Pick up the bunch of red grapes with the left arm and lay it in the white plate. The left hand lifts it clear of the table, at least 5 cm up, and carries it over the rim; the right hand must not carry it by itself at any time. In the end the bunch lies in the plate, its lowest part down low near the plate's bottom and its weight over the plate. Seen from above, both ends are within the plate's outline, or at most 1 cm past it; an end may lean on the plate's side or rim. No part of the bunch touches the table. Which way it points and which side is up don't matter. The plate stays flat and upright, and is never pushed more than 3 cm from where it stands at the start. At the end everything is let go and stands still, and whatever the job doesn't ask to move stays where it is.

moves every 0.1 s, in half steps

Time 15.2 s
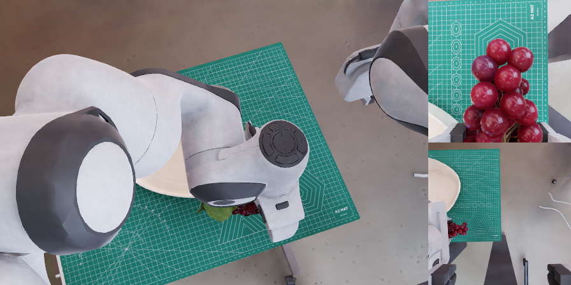C567 R570674342501600498595499530078e603586235 L525743325497600506529507405050e461606285

L435468569496500499500
L431478576
L433488577495500496500
L437498576495500496500
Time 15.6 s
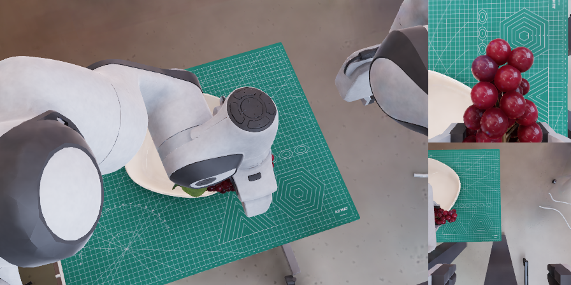C567 R570674342501600498595499530078e603586235 L514738335497600505530506405050e455604281

L442506576493500496500
L445512577494502494500
L450530576492502493500
L450544576492500491500
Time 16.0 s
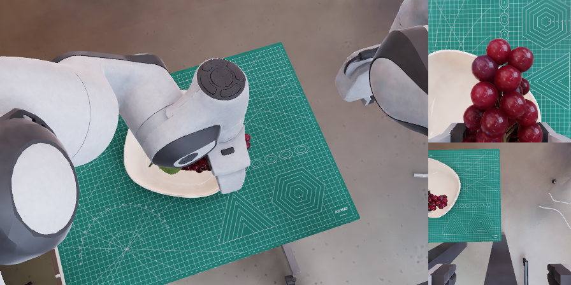C567 R570674342501600498595499530078e603586235 L502737346496600503529504404050e449606281

L452556577492500491500
L459576567492500491500
L469590557494500492500
L478596548496500492500
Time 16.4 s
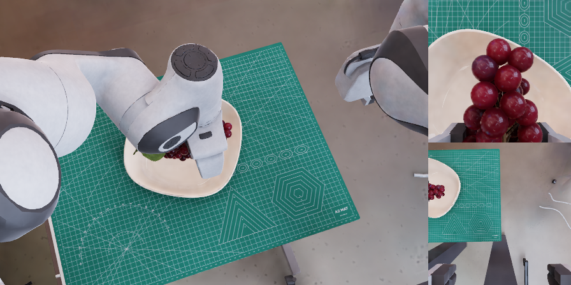C567 R570674342501600498595499530078e603586235 L494744353498600499530500405050e444614285

L489588539497500495500
L498580533
L503570528
L505562525
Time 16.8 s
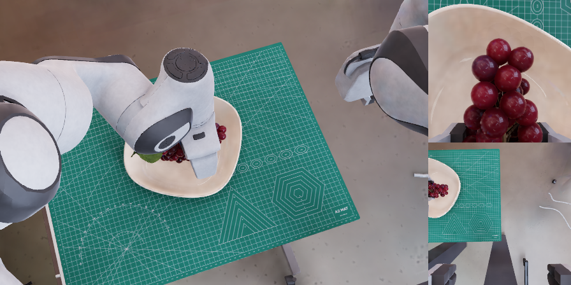C567 R570674342501600498595499530078e603586235 L493753355499600497530497405050e442621289

L505556523
L506546521
L505542518
L505542516
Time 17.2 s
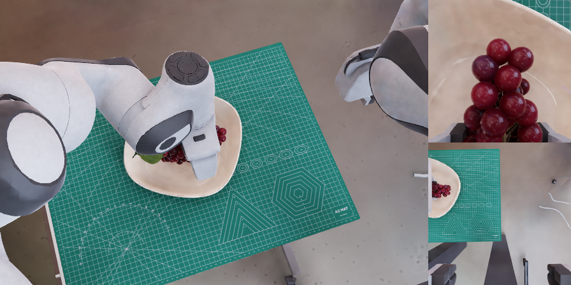C567 R570674342501600498595499530078e603586235 L493756356499600497530497404050e442624291

L505542516
L505540516
L506540515
L506540515
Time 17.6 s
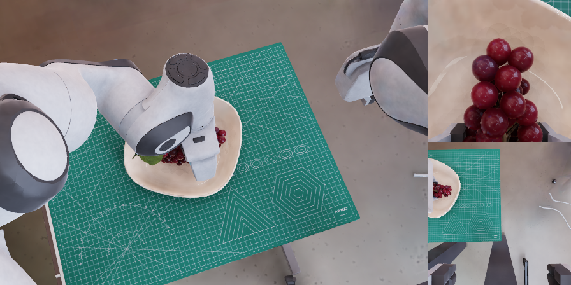C567 R570674342501600498595499530078e603586235 L492758356499600496529497404050e442626292

L506536515505498497500
L508532515505498497500
L508528515505498497500
L506526515505498497500
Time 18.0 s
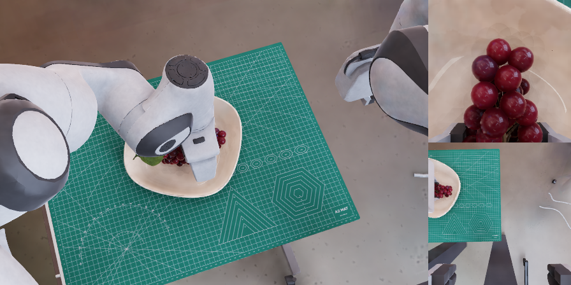C567 R570674342501600498595499530078e603586235 L493760356499600497529497404050e442627293

L506526515505498497500
L504524512
L506518508
L504510506
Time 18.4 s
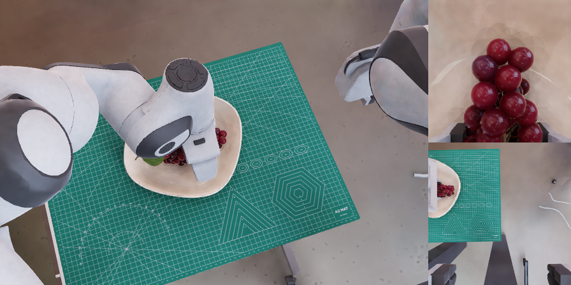C567 R570674342501600498595499530078e603586235 L493763357500600498529498404050e442630294

hold
L499496502
L500496500
L500496500
L498496499
L498496499
L498496499
L498496499
L498496499
L498496499
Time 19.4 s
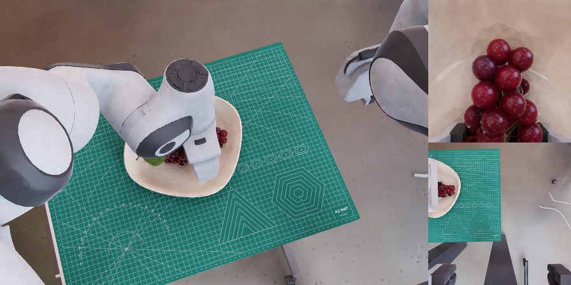C567 R570674342501600498595499530078e603586235 L493763358501600498530498405050e442630294

L498496499501500503528
L498496499501500503528
L499494497499500502519
L499494496
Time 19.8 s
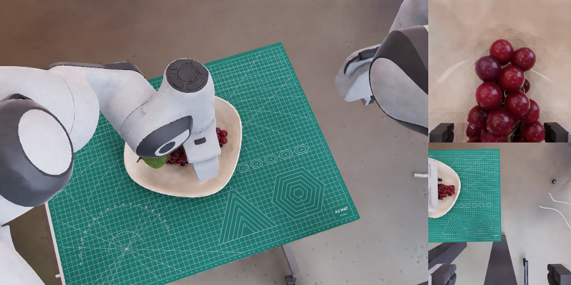C567 R570674342501600498595499530078e603586235 L493763358500600499530499405078e442630294

L499492496
L499492496
L500470494
L501450492
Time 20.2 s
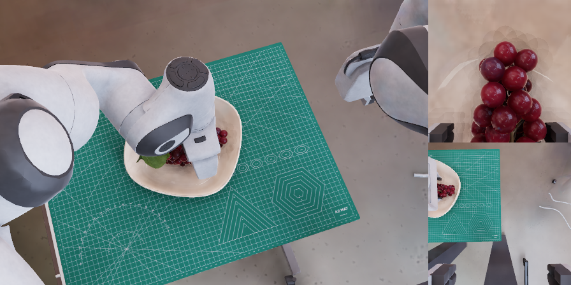C567 R570674342501600498595499530078e603586235 L494761359500600500529500404078e442629294

L501410490
L496376486
L492360480
L485356476495504503500
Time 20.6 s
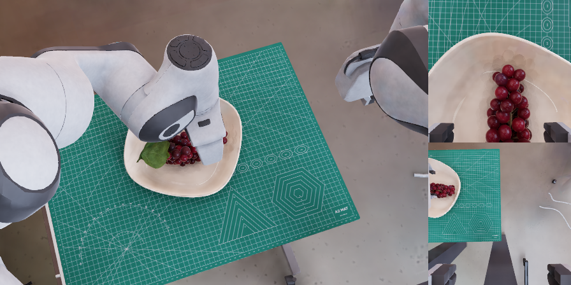C567 R570674342501600498595499530078e603586235 L495748361501600501532501405078e442622290

L484400472495504503500
L485444470493506502500
L487482468491506501500
L492502472490504499500
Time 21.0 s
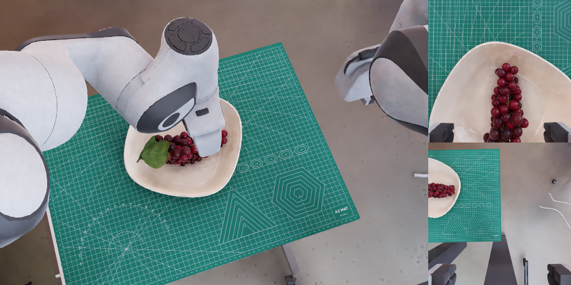C567 R570674342501600498595499530078e603586235 L494735360499600502531503405078e443612283

L495506477490504497500
L495504482492504498500
L496500488495504496500
L498498493
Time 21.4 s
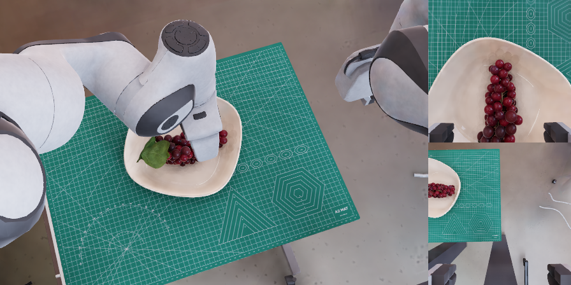C567 R570674342501600498595499530078e603586235 L493736358500600499530499405078e442612282

hold
hold
hold
hold
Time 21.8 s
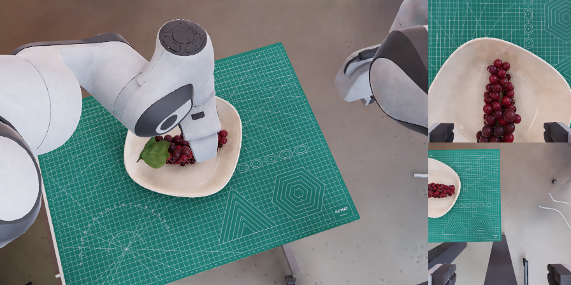C567 R570674342501600498595499530078e603586235 L493736358500600499529499404078e441612282

hold
hold
hold
hold
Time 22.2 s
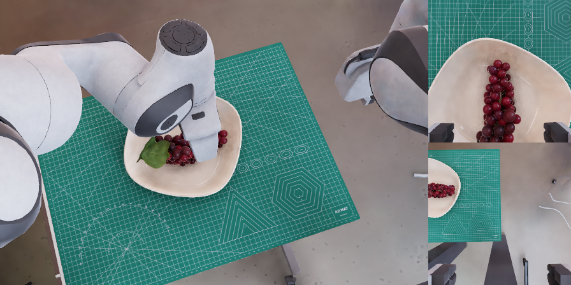C567 R570674342501600498595499530078e603586235 L493736358500600499529499404078e441612282

hold
hold
hold
hold
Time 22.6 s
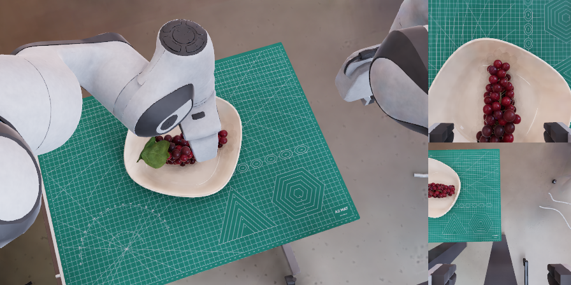C567 R570674342501600498595499530078e603586235 L493736358500600499529499404078e441612282

hold
hold
hold
hold
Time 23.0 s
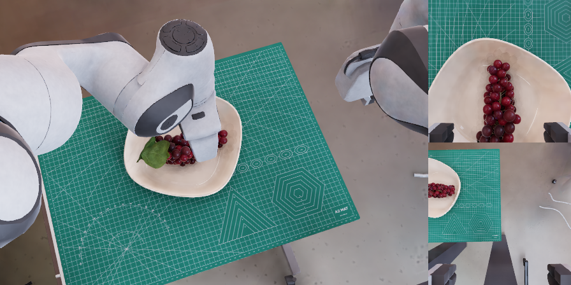C567 R570674342501600498595499530078e603586235 L493736358500600499529499404078e441612282

done
